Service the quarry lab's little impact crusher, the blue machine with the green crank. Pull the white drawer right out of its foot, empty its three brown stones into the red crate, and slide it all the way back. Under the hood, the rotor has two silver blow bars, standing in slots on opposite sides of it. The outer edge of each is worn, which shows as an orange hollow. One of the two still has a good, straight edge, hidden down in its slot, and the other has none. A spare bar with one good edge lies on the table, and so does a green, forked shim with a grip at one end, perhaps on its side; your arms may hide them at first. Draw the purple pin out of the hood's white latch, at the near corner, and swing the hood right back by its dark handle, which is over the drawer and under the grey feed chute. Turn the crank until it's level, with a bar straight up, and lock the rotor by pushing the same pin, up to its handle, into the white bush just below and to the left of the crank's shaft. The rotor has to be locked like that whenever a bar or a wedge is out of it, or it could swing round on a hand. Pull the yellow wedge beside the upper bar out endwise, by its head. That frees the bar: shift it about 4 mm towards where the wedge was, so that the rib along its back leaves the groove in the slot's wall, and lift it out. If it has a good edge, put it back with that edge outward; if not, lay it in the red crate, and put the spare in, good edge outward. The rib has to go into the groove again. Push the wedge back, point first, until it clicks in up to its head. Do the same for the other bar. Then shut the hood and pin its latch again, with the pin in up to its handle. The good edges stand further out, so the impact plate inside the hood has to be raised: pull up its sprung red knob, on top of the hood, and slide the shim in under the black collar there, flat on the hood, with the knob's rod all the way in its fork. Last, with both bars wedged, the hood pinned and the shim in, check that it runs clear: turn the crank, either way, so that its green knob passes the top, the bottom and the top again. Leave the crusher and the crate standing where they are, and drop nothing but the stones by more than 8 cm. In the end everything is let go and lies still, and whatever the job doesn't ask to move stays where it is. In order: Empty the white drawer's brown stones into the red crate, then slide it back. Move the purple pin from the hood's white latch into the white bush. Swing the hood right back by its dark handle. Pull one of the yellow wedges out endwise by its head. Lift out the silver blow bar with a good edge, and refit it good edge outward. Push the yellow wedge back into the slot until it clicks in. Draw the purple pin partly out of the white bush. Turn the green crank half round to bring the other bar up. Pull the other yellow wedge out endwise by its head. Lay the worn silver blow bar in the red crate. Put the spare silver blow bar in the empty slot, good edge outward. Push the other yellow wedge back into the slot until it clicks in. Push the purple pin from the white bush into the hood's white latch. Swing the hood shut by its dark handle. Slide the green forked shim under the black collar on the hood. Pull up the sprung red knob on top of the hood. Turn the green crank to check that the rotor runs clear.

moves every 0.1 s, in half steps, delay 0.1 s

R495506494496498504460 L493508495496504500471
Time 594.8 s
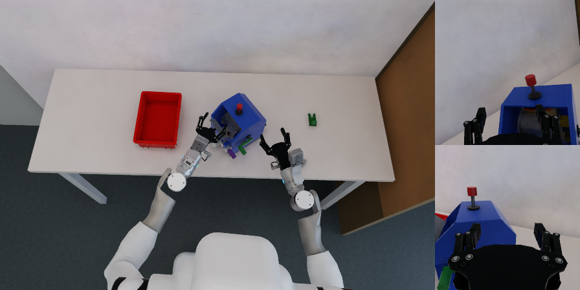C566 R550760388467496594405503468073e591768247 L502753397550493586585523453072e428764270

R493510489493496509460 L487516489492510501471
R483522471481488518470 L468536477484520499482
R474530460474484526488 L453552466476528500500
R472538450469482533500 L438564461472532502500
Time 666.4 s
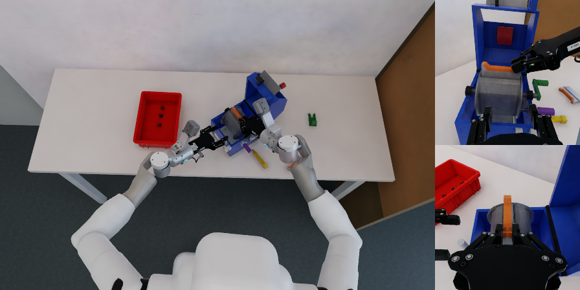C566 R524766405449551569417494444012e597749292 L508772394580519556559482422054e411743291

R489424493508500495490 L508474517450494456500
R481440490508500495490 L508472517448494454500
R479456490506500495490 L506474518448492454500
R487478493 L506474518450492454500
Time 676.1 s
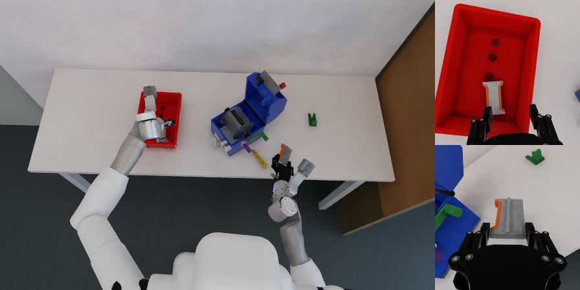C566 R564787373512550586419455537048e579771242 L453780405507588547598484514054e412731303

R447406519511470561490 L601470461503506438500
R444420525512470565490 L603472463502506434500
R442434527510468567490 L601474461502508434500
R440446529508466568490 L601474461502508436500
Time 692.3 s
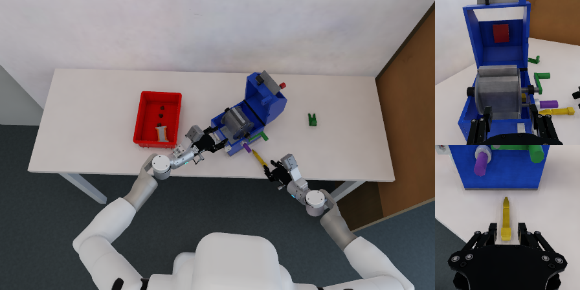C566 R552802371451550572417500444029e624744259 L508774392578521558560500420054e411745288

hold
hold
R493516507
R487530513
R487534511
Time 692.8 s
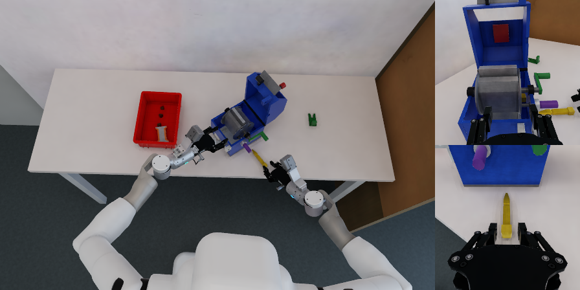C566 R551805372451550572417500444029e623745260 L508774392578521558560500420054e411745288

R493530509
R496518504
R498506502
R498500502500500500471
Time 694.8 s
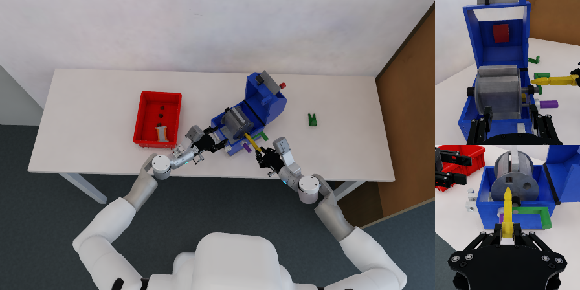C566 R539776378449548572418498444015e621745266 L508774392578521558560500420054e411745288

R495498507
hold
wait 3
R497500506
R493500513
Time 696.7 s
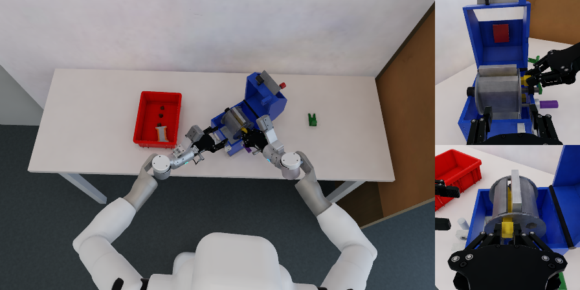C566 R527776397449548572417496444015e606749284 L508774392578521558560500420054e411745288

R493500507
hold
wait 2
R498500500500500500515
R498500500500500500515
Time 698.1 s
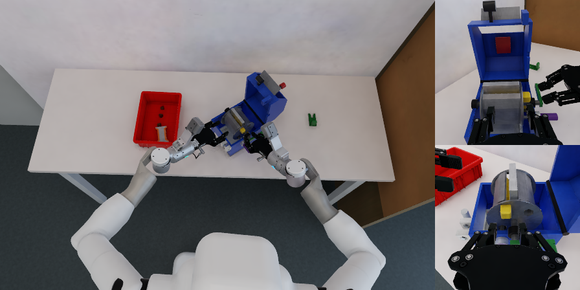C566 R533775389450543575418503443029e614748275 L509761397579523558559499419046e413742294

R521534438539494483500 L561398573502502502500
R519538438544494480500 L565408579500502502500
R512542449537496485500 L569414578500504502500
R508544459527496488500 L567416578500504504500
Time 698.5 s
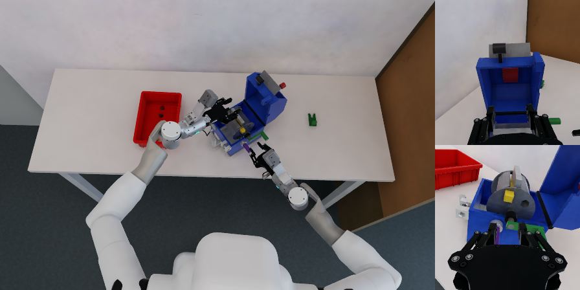C566 R537779378451523584422532446029e619748264 L522743411580524556557499418046e425735308

R501554486513498493500 L564436571
R496566504 L562452563
R489546515 L546482542
R487526517 L531494527
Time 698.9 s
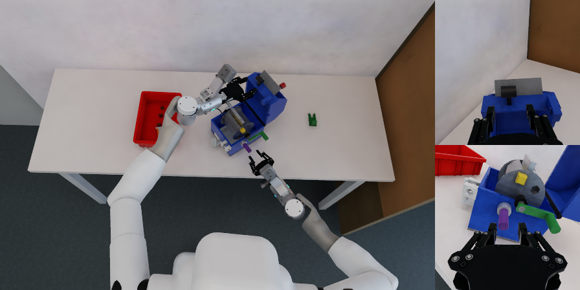C566 R536790378452520585423537448029e617751263 L535734423580525555557500418046e438727318

R489506513 L513502513
R494502505 L504498504
L500496502
L500496502
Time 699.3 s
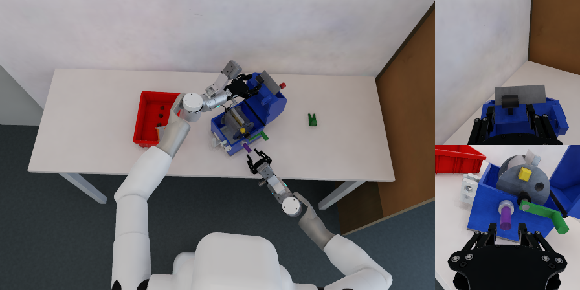C566 R535791380452520585423537448029e615752264 L536735425580525555557500418046e443725320

L500496502
L500496500
L500496500
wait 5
R493502511 L511500509
R486502521 L522506516
R482502526 L529508515
R482504528 L530510517
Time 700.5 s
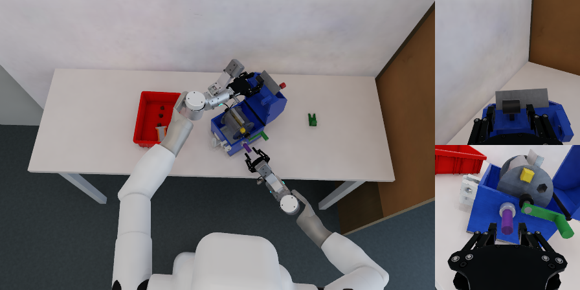C566 R532791383451520585423537448029e613753266 L540735427580525555557500418046e447724321

R489502517 L517506511
R499500506 L504502504
R502502502502500500470 L498500502498500500460
R502502502502500500470 L500500502498500500460
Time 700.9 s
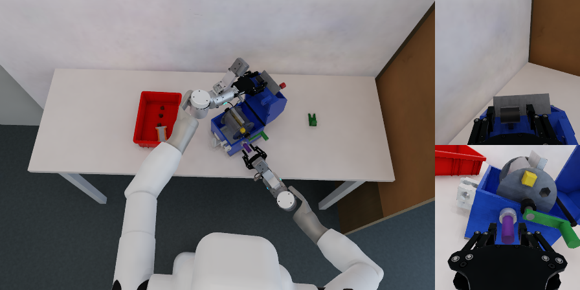C566 R531791385451519585423537448018e610754268 L542736429580525555557500418033e451723321

R500502500500500500482 L500500500500500500467
R500500500500500500485 L500500500500500500474
R505500492500500500485 L492500495500500500474
R513500483500502500485 L483500487500500500474
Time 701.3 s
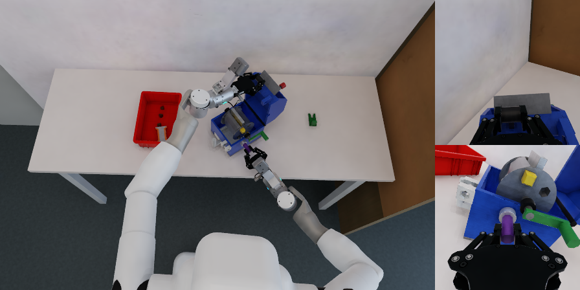C566 R531791385451519585424538448015e612754267 L541736428580526555557500417026e448723321

R525502466 L459502471
R534502451 L440504459
R539502442 L423516447
R539502440 L414526439
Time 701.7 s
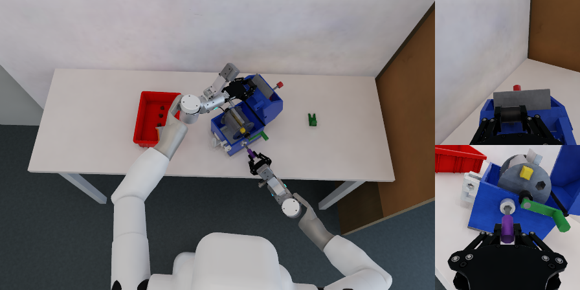C566 R537791376452519585423538448015e616751262 L530737421580526555557500417026e436728316

R524502456493500509490 L412542439
R507500471485500517490 L416552441
R490496481481500530490 L423566447
R481496486475500538490 L429574450
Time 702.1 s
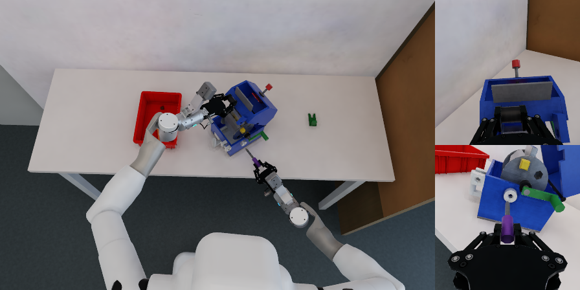C566 R539792369449520584420523445015e620748257 L513748409580526555557500418026e419735305

R477498488471500541490 L438586455
R477494488471500541490 L444594461
R479494488472500543490 L455600468
R477498488472500543490 L463604473
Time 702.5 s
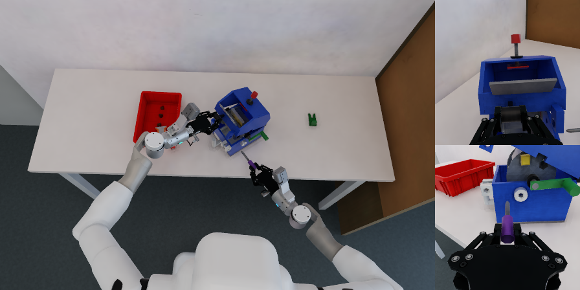C566 R534791366442521579419485444015e619750255 L502765402580525555557501418026e412740296

R477500488473502540490e482518483 L476588482
R479500488471502541490e482520483 L485574487
R479500488469500541490 L493548493
R481500488471500541490 L496538496
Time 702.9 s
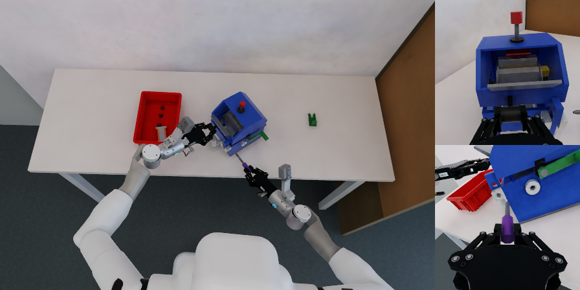C566 R529791364436519574429450451015e616753253 L499779400580525555557501418026e412743293

R481498494477502534490 L498520498
R480500498480502528490 L500510498
R481494510487500517490 L500504498
R484492520495500507490 L500504498
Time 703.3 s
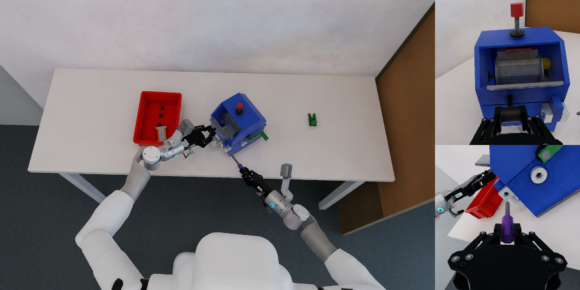C566 R524790363432516572441430460015e613756253 L499781399580525555556501417026e413744293

R493490517 L500504498
R499494508 L500504498
R502500502 L500504498
hold
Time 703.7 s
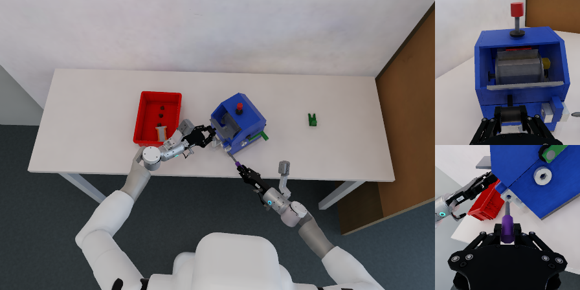C566 R523789365433515572441430460015e612757254 L499781399580525555557500418026e413744293

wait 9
R497500508
R495498516502504502490
R490498521
R486500521
R478500528
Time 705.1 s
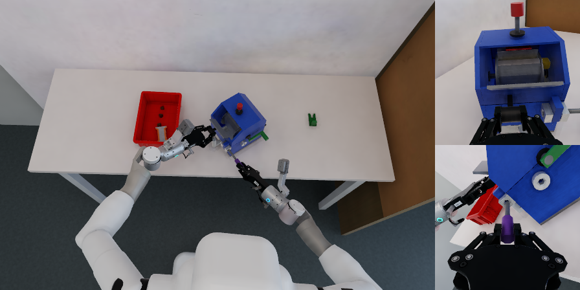C566 R522789369434514574441429461015e609758257 L499781399580525555557500418026e413744293

R475500536
R475500538
R475500536
R480500528
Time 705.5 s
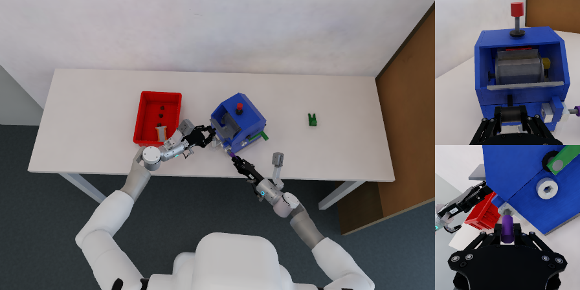C566 R517789376434514574441429461015e605760262 L499781399580525555557500418026e413744293

R486500519
R493500509
R498500502
hold
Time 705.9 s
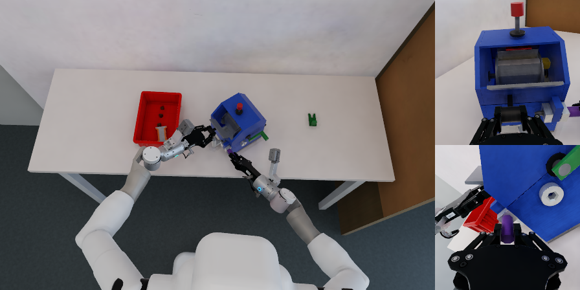C566 R515789378434514574441429461015e602761264 L499781399580525555557500418026e413744293

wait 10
R498500502500498498515 L500502498500500500516
R498500502500498498515 L500502498500500500516
R498500502500500500512 L500502498500500500514
hold
R509500487 L487494493
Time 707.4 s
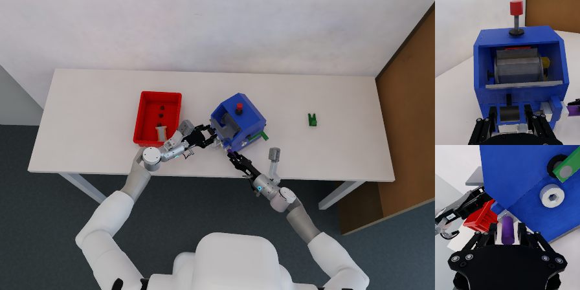C566 R515789378433515573441429461028e603761264 L499782399580525555557500418041e412744292

R520496476 L477490486
R544494470500502496509 L464482477
R558492471499504494509 L459472471498500500500
R578492501499508484506 L485452487496500504500
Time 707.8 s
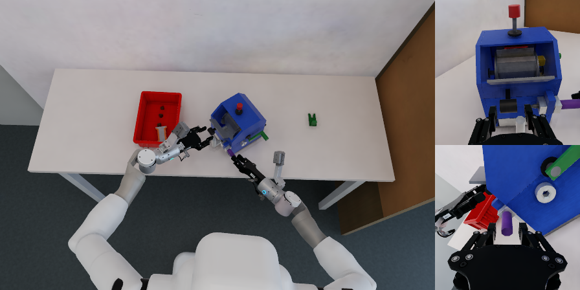C566 R523787373435516574439430462036e608758261 L493778395580526555557500418041e408741290

R589494530498512476500 L518436504497500506500
R609486555499516468500 L550402518499500506500
R620484564497518464500 L561386527497500506500
R629484569497518464500 L571380530499502506500
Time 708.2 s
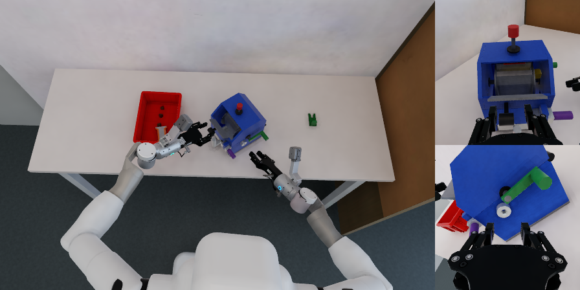C566 R544787382449532580422445472037e616752261 L499764397577534554557499418041e407737293

R626486567499518464500 L575386532499502506500
R630504567499520464500e508484523 L576424537
R628516567497518464500e498492528 L578460545500502502500
R626530565495518464500 L555498535
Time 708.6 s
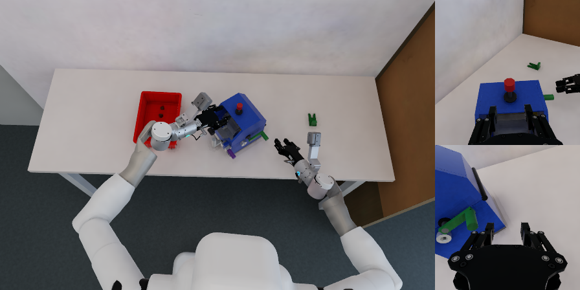C566 R570789395469545584407467484037e619747266 L514750404577537552556500417041e415734303

R626534563497520466500 L539500527
R622542559497520466500 L515504515
R620546558495518466500 L507498505
R593540558496514472500 L500496502
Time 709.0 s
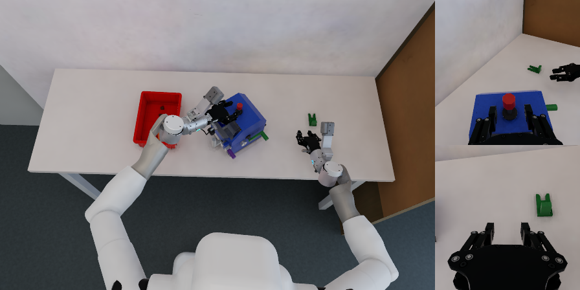C566 R596797407493552585400491498037e616746274 L519750407577538552556500417041e421733307

R571536558498510480500 L500496502
R532528547499504490500
R513524537
R502510522
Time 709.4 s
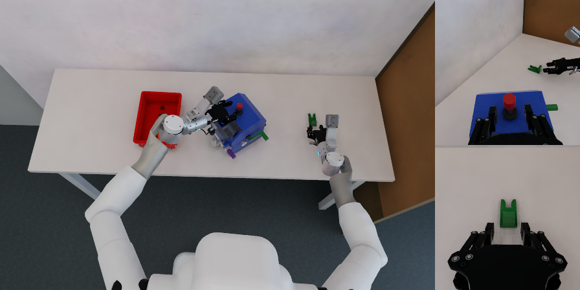C566 R605803417502553585400500502037e611746283 L519750407577538552556500417041e421733308

R501502506
R500500502
hold
hold
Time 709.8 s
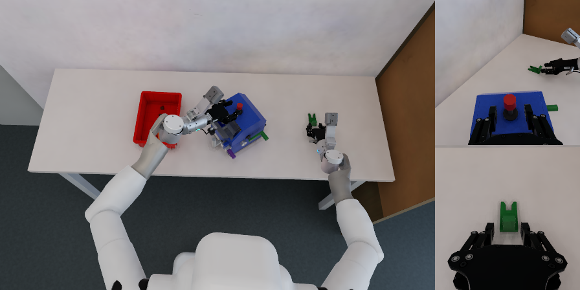C566 R606804418502554584400500503037e609745285 L519750407577538552556500417041e421733308

hold
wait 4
R501508512
R502516524
R500518528
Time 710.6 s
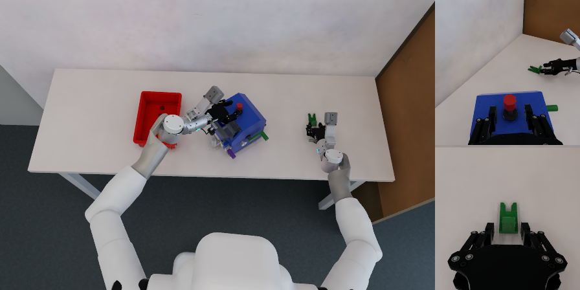C566 R605805420502553585400500502037e607745288 L519750407577537552556500417041e421733308

R502516526
R503508516
R502502504
R502500500500498500463
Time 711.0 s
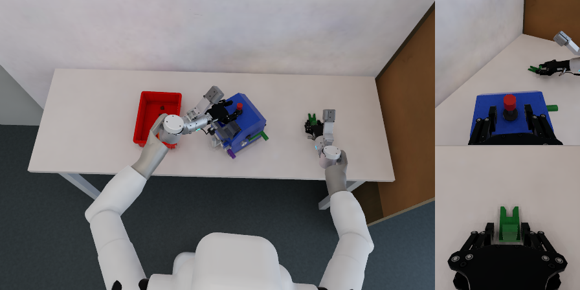C566 R605807424502553585400500502037e603745292 L519750407577538552556500417041e421733308

R502500500500498500463
R504500500500500500476
R504500500500500500483
R504500500500500500483
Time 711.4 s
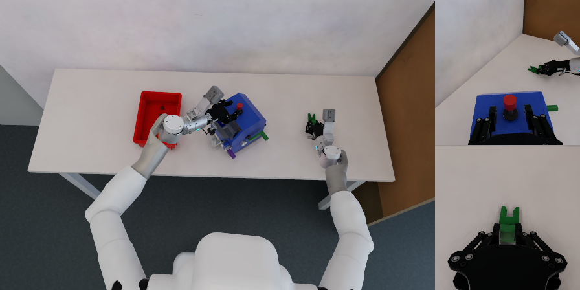C566 R605807424500553585400500501018e604744292 L519750407577538552556500417041e421733308

R504500500500502498483
R504486500
R500470498
R498434498500498502490
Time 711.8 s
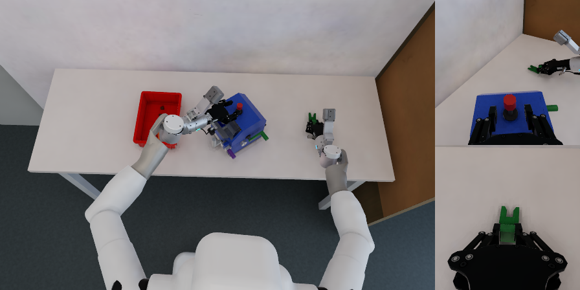C566 R605804424502553585400501501018e606743291 L519750407577538552556500417041e421733308

R496404496
R467382489502490500490
R434378478502482500490
R409384466502476500490 L511506507
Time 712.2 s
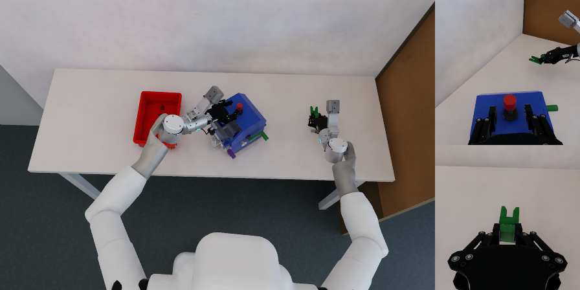C566 R598784421495554584400500494018e613740287 L519750407577538552556500417041e422733308

R398388461502474500490 L522512516
R385404450502476500490e512502481 L528514518
R380414442502478500490e503510486 L528512518
R372432433502480502490 L517506509
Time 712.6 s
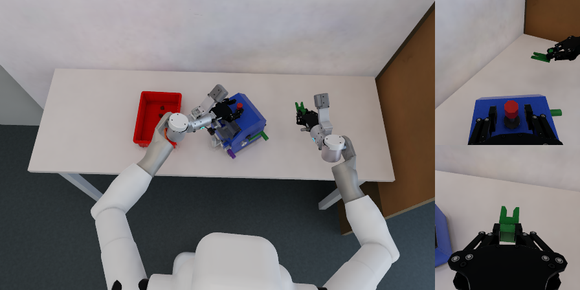C566 R579766413483554582402501480018e617739284 L523752410576538552557500418041e425733310

R369442427502482502490 L506502501
R365450422500482502490 L500500500500500500460
R365448422500482502490 L500500500500500500460
R377454431502484502490 L500500500500500500472
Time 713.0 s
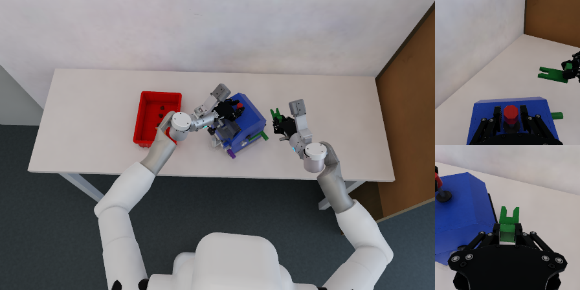C566 R550753396472554579406500466018e613743284 L524752411577538552556500417019e427733311

R392458439502486502490 L500500500500500500480
R419484467500490500490e482498524 L500494500500500500480
R437504494500492500490e490486525 L500488500500500500480
R464534523 L498484500
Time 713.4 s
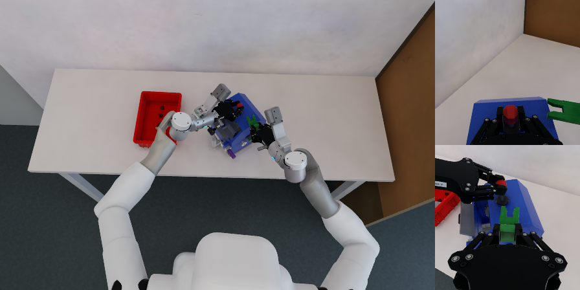C566 R532750389465553577409500459018e607746287 L524752411576538552556500417020e427733311

R474550542 L500480500
R485550529 L500484500
R493536513 L500490500
R498518504 L500492500
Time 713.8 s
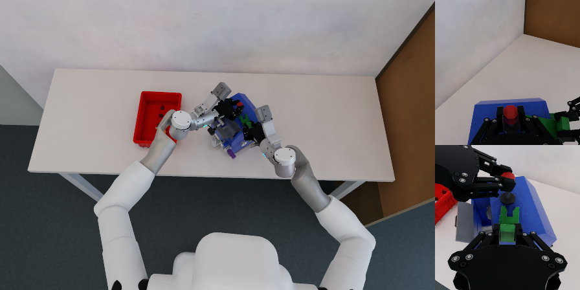C566 R528758395465553577409501459018e605745290 L524751411576538552557500418020e427733311

R500508500 L500492500
L500494500
L500496500
L500496500
